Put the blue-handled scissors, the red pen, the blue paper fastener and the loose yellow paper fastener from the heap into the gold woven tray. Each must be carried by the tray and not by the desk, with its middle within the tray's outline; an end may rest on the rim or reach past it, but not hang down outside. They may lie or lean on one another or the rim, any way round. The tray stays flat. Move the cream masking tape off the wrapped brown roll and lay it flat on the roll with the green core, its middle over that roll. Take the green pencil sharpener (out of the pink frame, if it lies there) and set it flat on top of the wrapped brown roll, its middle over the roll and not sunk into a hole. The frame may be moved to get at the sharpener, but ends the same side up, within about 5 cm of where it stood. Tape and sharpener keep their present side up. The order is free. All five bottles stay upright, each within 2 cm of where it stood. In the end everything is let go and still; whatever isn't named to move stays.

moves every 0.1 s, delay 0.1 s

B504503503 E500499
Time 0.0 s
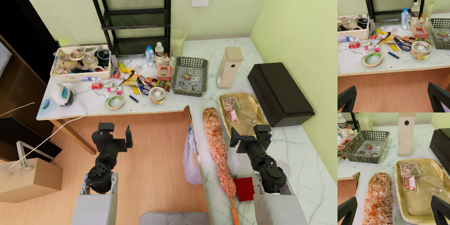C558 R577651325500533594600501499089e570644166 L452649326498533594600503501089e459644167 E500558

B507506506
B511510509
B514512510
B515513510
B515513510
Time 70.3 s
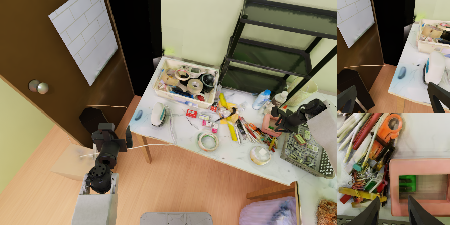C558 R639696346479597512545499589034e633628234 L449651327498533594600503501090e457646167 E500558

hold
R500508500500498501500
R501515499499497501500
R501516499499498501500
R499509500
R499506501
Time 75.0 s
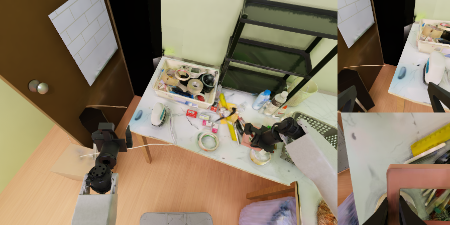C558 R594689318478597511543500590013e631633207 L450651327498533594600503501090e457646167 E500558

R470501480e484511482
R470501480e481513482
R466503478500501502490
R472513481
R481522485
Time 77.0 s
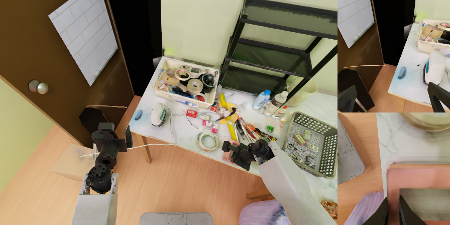C558 R577706307478597512543499590013e610645195 L450651327498533594600503501090e457646167 E500558

R499500497
R500500498
hold
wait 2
R501500499499501500537
R501500499499501500537
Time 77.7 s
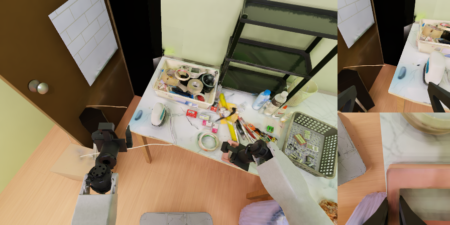C558 R576706307478597511543500590016e609645195 L450651327498533594600503501090e457646167 E500558

R500500500500500500531
R500500500500500500510
hold
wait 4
R500486500
R501472500
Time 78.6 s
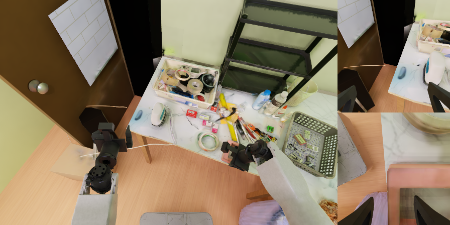C558 R575706306477597510543501590048e610645195 L450651327498533594600503501090e457646167 E500558

R510469508501500499500
R520476514500499497500
R526488519499499496500e510497519
R529493524500499496500e508498522
R530497525500500497500
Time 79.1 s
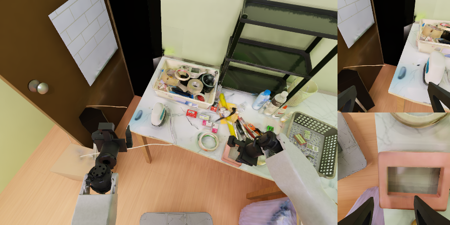C558 R583696311480598509543501590048e616643200 L450651327498533594600503501090e457646167 E500558

R528498522499499497500
R529498522499499497500
R531498523499499497500
R530499523499499497500
R530499523499499497500e519488525
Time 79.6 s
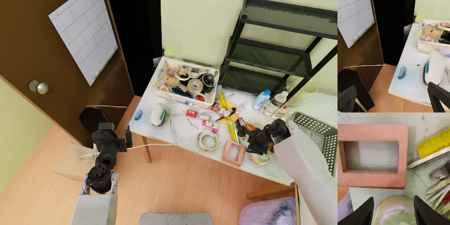C558 R599695322485599507542500591048e621640211 L450651327498533594600503501090e457646167 E500558

R530498523499499497500e520486525
R533497523499499496500
R533498523499499496500
R531498524499499497500
R531498523499499497500e513487524
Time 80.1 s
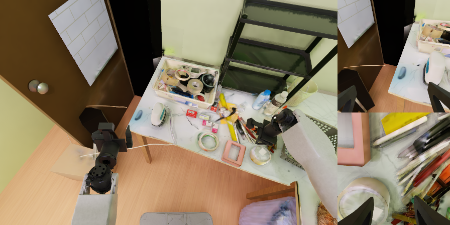C558 R611696331489599504540501592048e626636221 L449651327498533594600503501090e457646167 E500558

R531499523499499496500e514485524
R533498523500499496500
R533499524500500496500
R531501523499499497500
R529501523499499497500
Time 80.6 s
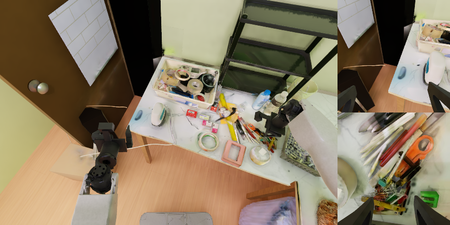C558 R627697342495600501538501592048e630631233 L449651327498533594600503501090e457646167 E500558

R524500520e505489521
R513499512e506491512
R512502508500500498500
R511506508
R511509507
